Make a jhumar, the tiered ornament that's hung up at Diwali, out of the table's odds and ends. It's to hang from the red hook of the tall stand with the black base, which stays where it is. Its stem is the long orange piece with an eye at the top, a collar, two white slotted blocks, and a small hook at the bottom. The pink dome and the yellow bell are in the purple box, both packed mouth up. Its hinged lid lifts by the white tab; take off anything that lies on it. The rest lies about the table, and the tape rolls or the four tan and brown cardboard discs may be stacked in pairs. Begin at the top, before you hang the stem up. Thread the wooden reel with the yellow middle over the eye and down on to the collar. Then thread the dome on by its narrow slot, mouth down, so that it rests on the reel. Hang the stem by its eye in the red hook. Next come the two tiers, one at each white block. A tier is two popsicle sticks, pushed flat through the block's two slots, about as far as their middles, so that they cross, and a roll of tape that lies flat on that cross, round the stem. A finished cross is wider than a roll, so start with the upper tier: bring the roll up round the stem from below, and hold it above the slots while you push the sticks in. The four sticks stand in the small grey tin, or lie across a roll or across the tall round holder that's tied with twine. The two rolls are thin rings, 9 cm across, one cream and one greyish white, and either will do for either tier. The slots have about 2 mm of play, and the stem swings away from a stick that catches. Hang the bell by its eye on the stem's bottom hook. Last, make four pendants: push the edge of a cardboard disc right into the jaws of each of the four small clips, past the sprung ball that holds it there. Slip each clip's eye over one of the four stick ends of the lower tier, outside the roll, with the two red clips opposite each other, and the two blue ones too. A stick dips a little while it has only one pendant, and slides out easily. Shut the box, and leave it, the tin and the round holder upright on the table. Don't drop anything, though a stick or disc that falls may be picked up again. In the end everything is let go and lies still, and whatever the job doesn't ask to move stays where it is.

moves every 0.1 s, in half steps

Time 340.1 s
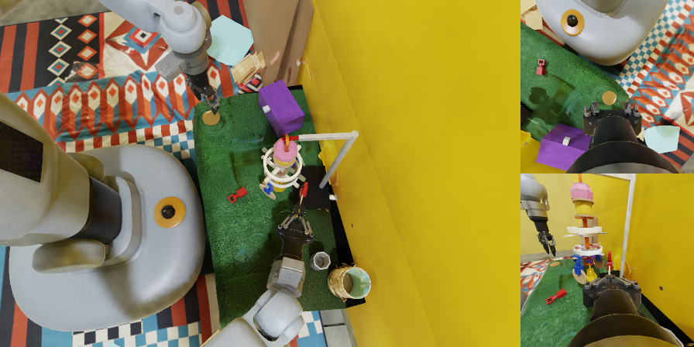C569 R526689307523535591597499475002e444626187 L459695380501600500431501572070e384607428

R482502511
R491500507
R495500503
R496500497
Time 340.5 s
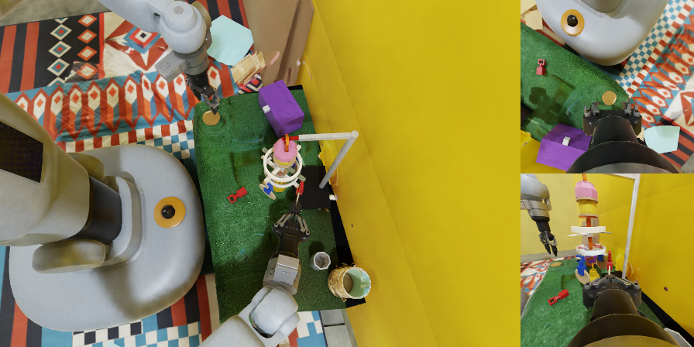C569 R524689309523535591597499476002e443626187 L459695380501600500431501572070e384607428

R493500495
R491500490
R491500492
R497500495
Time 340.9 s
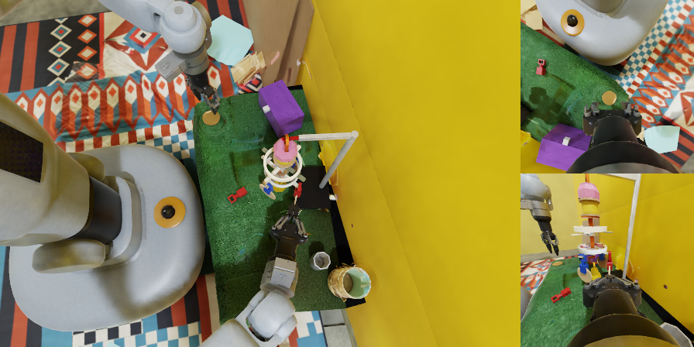C569 R523690307523535591597499475002e442625185 L459695380501600500431501572070e384607428

R498500500500504500499
R498498502500512500499
R493498503500516502499
R491498505500516502499
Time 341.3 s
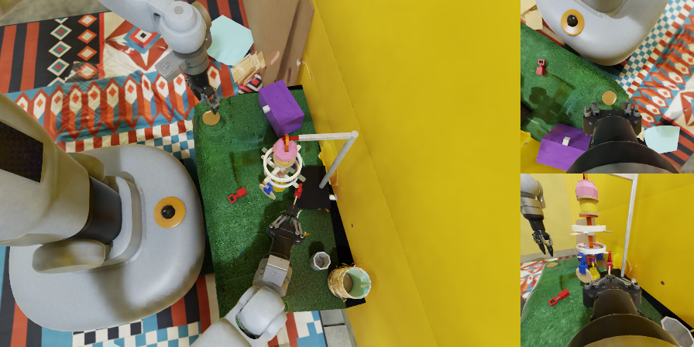C569 R523690307532536588594499467002e440625183 L459695380501600500431501572070e384607428

R493496505502518500499
R491496505502518500499
R489498506502516502499
R491496505502518500499
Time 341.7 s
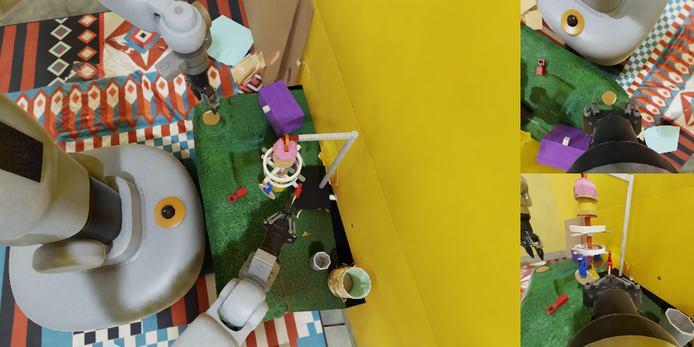C569 R523690307544535583589499454002e436626181 L459695380501600500431501572070e384607428

R493496505500518500499e476516496
R489500506500516502499
R492496509502518500499
R490496512502518500499
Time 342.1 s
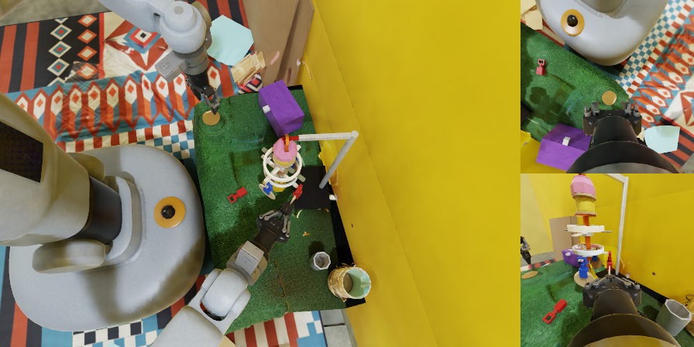C569 R522690307555536575581499442002e433629181 L459695380501600500431501572070e384607428

R487496514502516500499
R487496516502514500499
R489496516502514500499
R491496515502508500499
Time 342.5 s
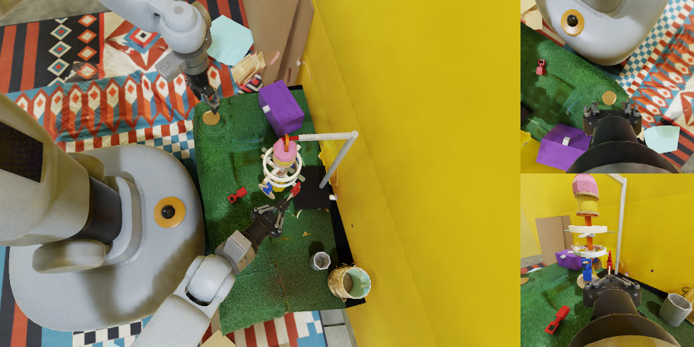C569 R521690309563535569574499433002e431632182 L459695380501600500431501572070e384607428

R494496509
R502496502
R502496502
R502498502
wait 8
R500504500
R500510500
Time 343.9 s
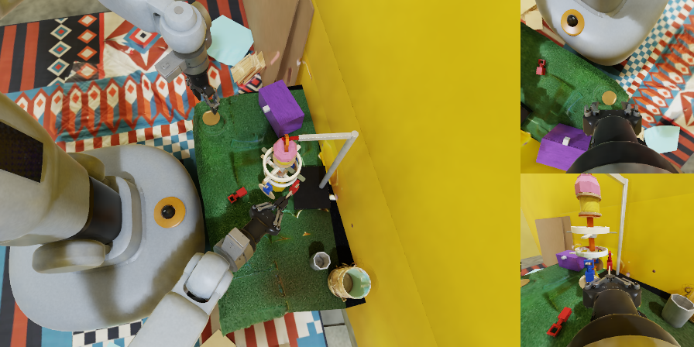C569 R520690310563535569574499433002e431633183 L459695380501600500431501572070e384607428

R498512502
R493512503
R491514505
R493510503
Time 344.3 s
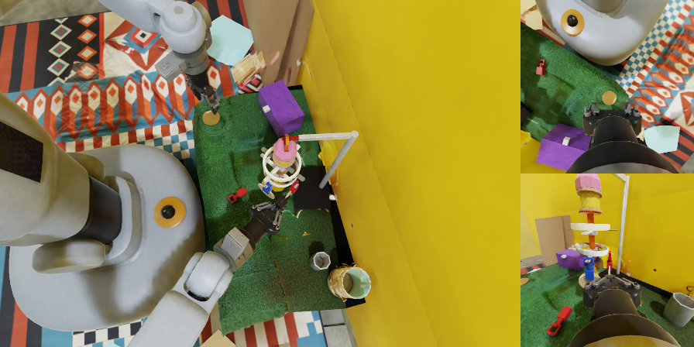C569 R520691310563535569574499433002e431634184 L459695380501600500431501572070e384607428

R496506501
R498504500
R498504500
R496504499
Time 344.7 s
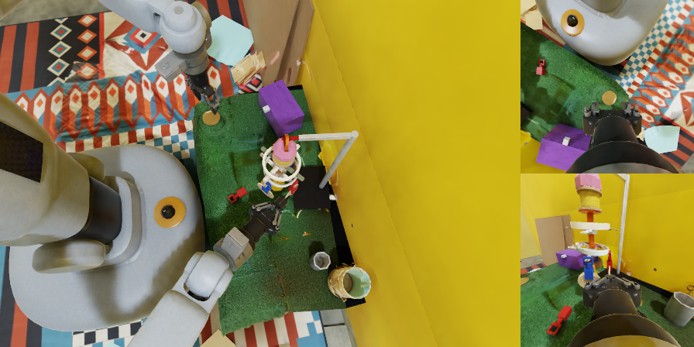C569 R520692310563535569574499433002e431634184 L459695380501600500431501572070e384607428

R498504500
hold
hold
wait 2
R500500500500500500514 L500500500500500500496
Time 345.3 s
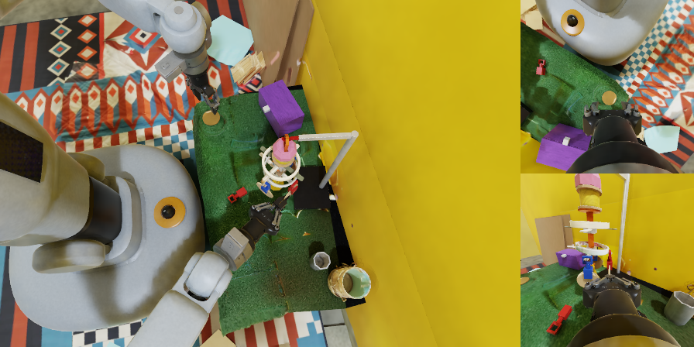C569 R520692310563535569574499433003e431634184 L459696380501600500431501572070e384607428

R500500500500500500512
R500500500500500500509
hold
R500500502
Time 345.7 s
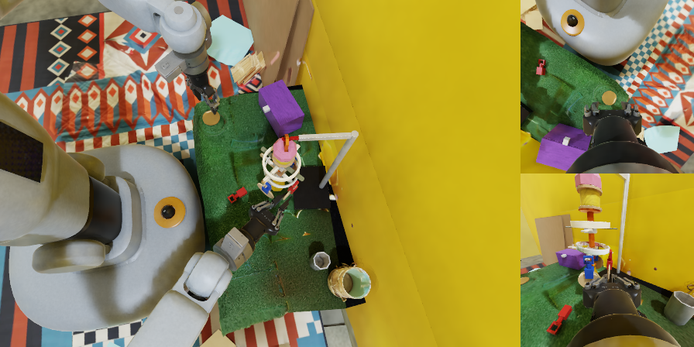C569 R520692310563535569574499433013e430634184 L459696380501600500431501572069e384607428

R500500502
R500500500
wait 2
R483490481 L500526500
R467480464 L500552500
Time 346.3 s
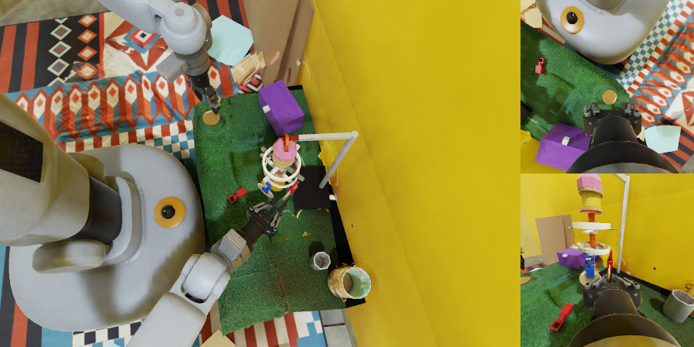C569 R517691308563535569574499433013e429632182 L460698381502600500430501572069e384608428

R455472456 L494564497
R450464459 L494560497
R464472474 L494540497
R463466482 L494524497e512494500
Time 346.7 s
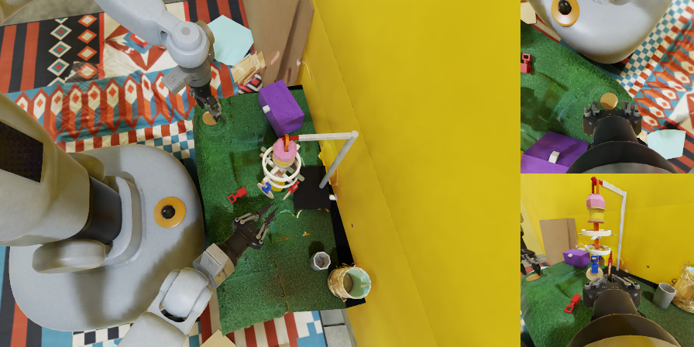C569 R509686301563535569574499433013e424624173 L459708380501600500430501572069e384611427

R455456478 L501516496e514490502
R449452477502498500500 L500514500
R447452479e465454466 L500514502
R447450477e465450466 L500512498
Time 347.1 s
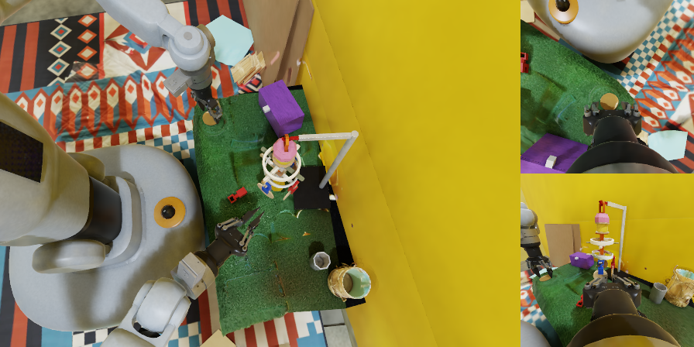C569 R499677296563535570574499433013e419615167 L460711381501600500430501572069e386610427

R445452477502498500500 L498512498
R447452477 L499508496
R447454475 L498506498
R451456480500498500500 L498506498e510490502
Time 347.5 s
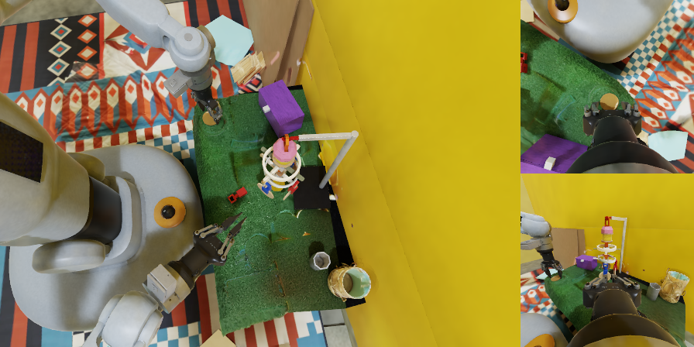C569 R489668291562534570575499434013e414603161 L460711381501600500430501572069e386610427

R465472488 L498506498e512488502
R473478489 L498506498
R473478489 L498506498
R473478489 L498506498
